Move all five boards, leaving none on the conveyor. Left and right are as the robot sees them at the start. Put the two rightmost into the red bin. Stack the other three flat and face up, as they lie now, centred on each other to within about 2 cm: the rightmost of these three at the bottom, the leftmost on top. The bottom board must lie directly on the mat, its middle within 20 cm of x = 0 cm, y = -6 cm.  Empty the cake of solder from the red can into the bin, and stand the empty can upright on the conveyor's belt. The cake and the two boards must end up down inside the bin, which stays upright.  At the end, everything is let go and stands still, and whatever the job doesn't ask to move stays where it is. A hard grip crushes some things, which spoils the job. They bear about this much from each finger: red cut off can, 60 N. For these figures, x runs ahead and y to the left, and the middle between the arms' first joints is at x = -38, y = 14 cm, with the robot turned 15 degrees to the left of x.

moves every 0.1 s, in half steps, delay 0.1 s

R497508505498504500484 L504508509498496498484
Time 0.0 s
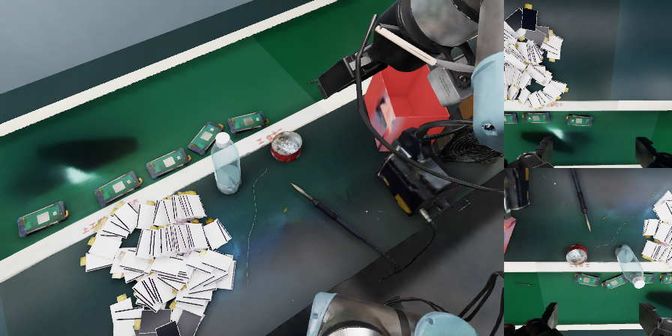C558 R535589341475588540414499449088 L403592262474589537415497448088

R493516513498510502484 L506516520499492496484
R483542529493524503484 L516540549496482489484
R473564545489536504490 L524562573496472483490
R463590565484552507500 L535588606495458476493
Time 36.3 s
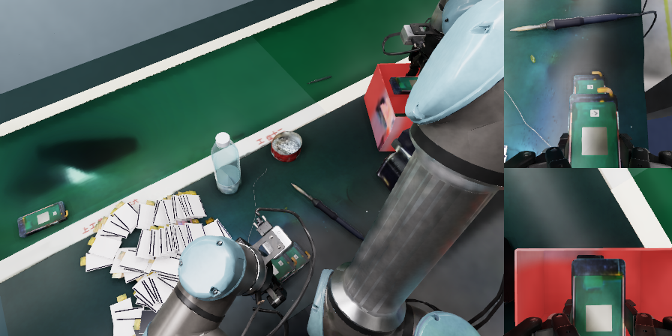C558 R608659406499600497500503600056 L510674293526595518557500418056

R497650495485498501490 L561564547
R499640496485498501490 L544572532
R499610496490498500490 L526564520
R498584498494500499490 L514552511
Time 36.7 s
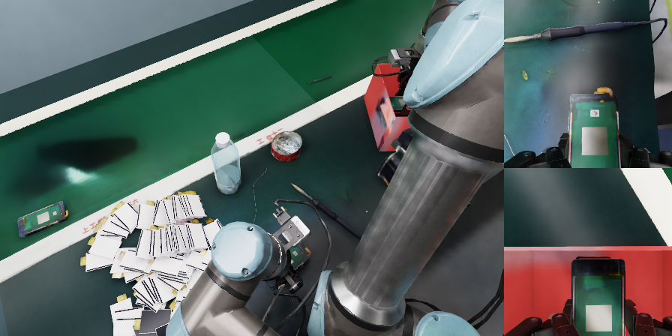C558 R608677405499600491500509600056 L518681299526595518557500418056

R498558498 L507536506
R498538498 L503524503
R498524498 L502516500
R498514498 L500510500
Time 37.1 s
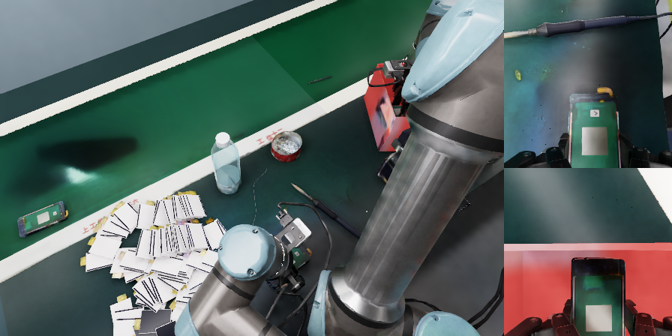C558 R608685405500599489500511599056 L519686300527595518557500418056

R498508498 L500506500
R497504497 L500504500
R498502498
R498502500
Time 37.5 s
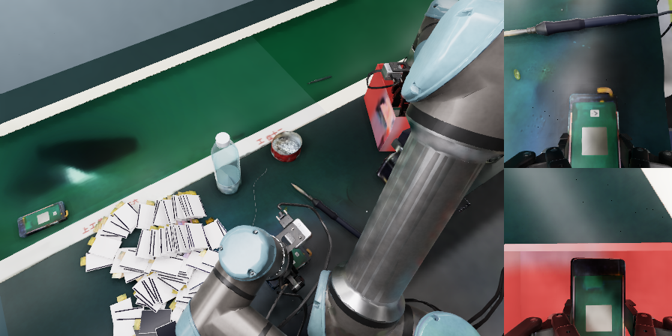C558 R608686405500599489500511599056 L519687300527595518557500418056

hold
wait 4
R500498500500500500532 L500498500500498500516
R500496500500500500532 L500498500500498500516
R500496500500500500532 L500498500500498500516
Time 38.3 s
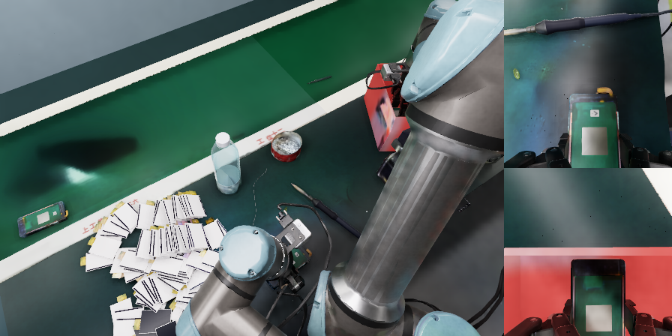C558 R608686405500599489500511599056 L519687300526595518557500418056

R500496500500500500532 L500496500500500500516
R502486500500500500524 L500484500500500500516
R502476500500500500509 L500470500
R500446500 L491434502
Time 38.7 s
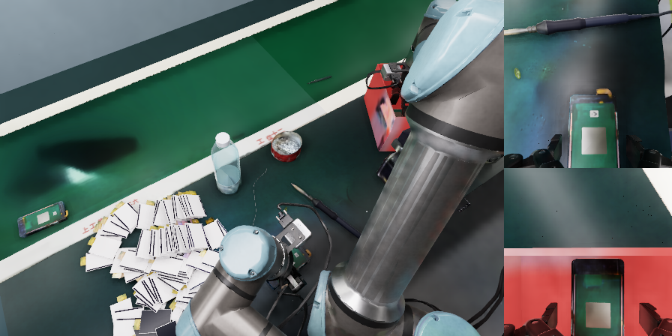C558 R607686405500599489500511599087 L519687300526595518558500418071

R502420500 L485400505
R500390500 L437394515
R500366500 L392398523500504500500
R500350500 L348426529
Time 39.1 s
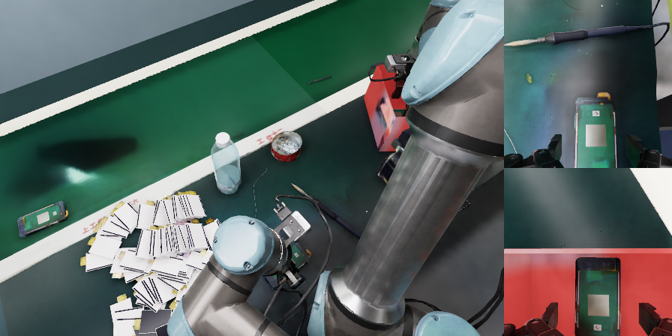C558 R608678405500599489500511599087 L516677300526595518558500418071

R500340500 L318452535500508500500
R492338498 L299472537500508498500
R482338496 L290484539500508498500
R443376487499492514500 L286490540500508498500
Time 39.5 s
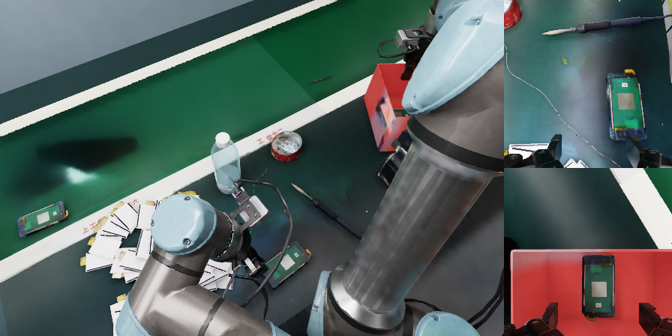C558 R607660405500599489500511599087 L496670304526595517556499417071

R408414481496486526500 L284494541500508500500
R377456474494480538500 L282498541500508500500
R355488471492476545500 L282498541500508500500
R345510469491476549500 L282498541500508500500
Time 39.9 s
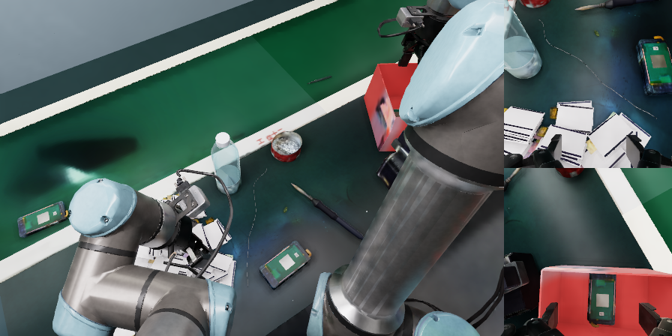C558 R598648403492599487494513599087 L470669309527595516553499415071

R341522468490474551500 L280498540500508500500
R340534466490474551500 L280500540500508498500
R340544466490474551500 L280502540500508498500
R342554466489474551500 L280506540500508498500
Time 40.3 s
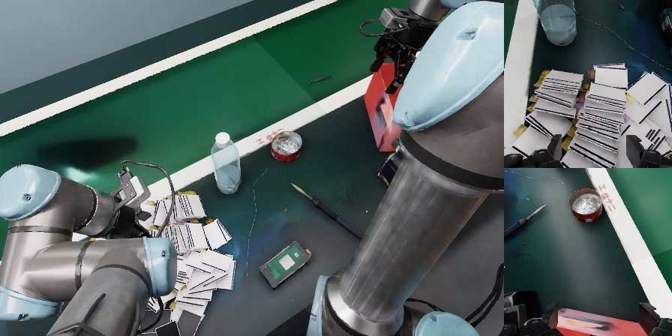C558 R579650400473595481481514597087 L444669315528595515550499414071

R343560467489474551500 L280510540500508500500
R348566466489474551500 L280516540500508500500
R350572466490474553500 L280520540500508500500
R356578465490474553500 L282526539502508500500
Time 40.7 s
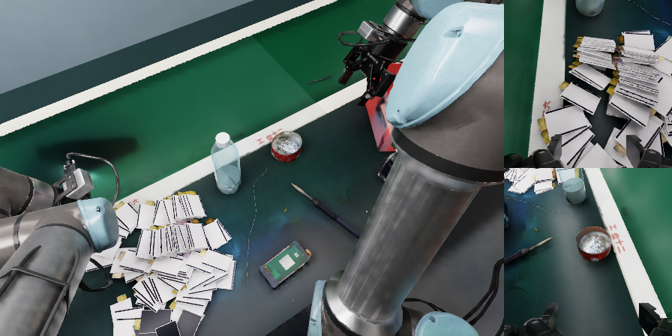C558 R561656396457586474468512594087 L418670320528595514548499412071

R360584466490474553500 L282528539502508500500
R378592466489474551500 L284534537502508500500
R395598466489476551500 L288538538500508500500
R419594467490478545500 L308538534500508498500
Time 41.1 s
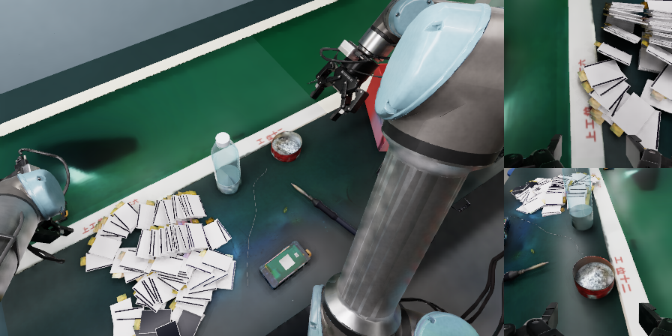C558 R544666392442574465455508589087 L392673325529595514545500411071

R439588470491480541500 L329538531500508498500
R458570476493484531500 L368530523500506498500
R471554481495488523500 L400524516
R482534490498492516500 L436518510
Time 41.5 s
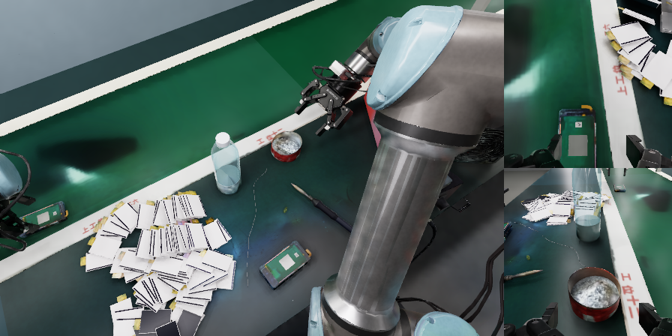C558 R536676388434562456447503585087 L371677328529595513542499409071

R489520493498496510500 L462512506
R495512497 L479508503
R496506499 L489504502
R498504500 L494504501
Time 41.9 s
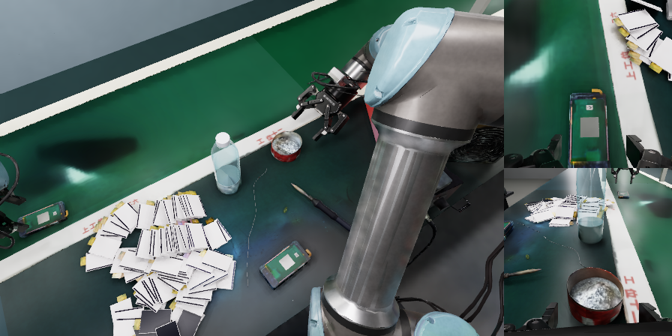C558 R534679387432558454445501583087 L365678329530595513542499409071

L498502502
hold
hold
hold
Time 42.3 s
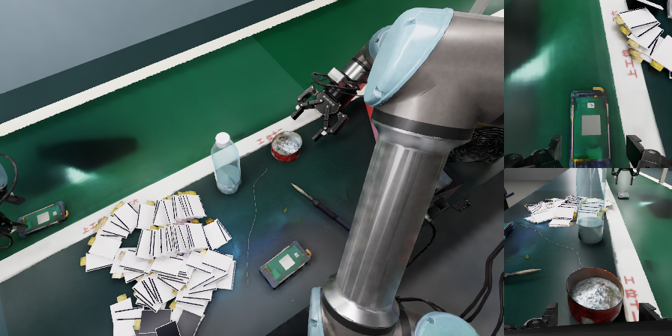C558 R534679387432557454445501583087 L365679329530595513541499409071

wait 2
R497504497 L502504500
R493506496 L504508501
R484516490 L507518504
R475526482 L511530507
R466534476 L513540507
R458540470 L516546510
